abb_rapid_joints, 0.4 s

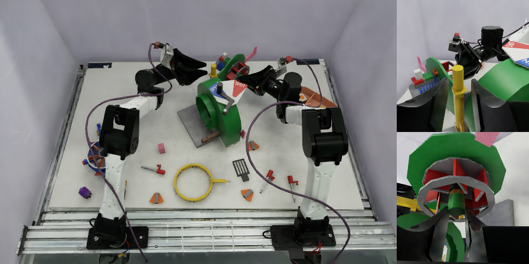R joints 2 123 72 50 -40 65, 541 -142 165, 73 68 -2, 27 -32 -91, 22. L joints -14 139 103 83 63 -43, 508 15 265, 9 -94 33, -99 -10 -1, 31. Camera -165 18 971, 51 2 -86, -1 -100 -2
T_ROB_R: MoveAbsJ [2.3,123.2,72.2,49.9,-40.4,64.8], vmax, fine, tool0;
T_ROB_R: g_MoveTo 22.0;
T_ROB_L: MoveAbsJ [-14.2,139.5,103.0,83.1,63.1,-42.9], vmax, fine, tool0;
T_ROB_L: g_MoveTo 31.3;

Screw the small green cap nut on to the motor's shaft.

T_ROB_R: MoveAbsJ [2.0,124.6,73.0,50.6,-41.2,73.2], vmax, fine, tool0;
T_ROB_R: g_MoveTo 0.0;
T_ROB_L: g_MoveTo 31.6;
